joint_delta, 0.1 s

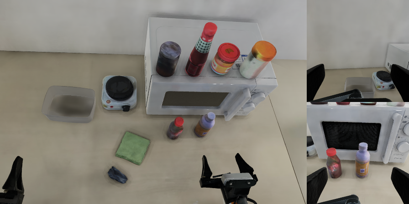R joints 2 0 1 -6 18 5, 180 -293 187, 96 3 -26, 3 -100 1, 99. L joints -5 1 -26 -6 30 4, 145 276 357, 99 -11 0, -11 -99 2, 99. Camera 0 -4 881, 48 -11 -87, -5 -99 10

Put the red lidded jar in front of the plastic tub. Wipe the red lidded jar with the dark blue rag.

R497563477493474506500 L479501516506484499500
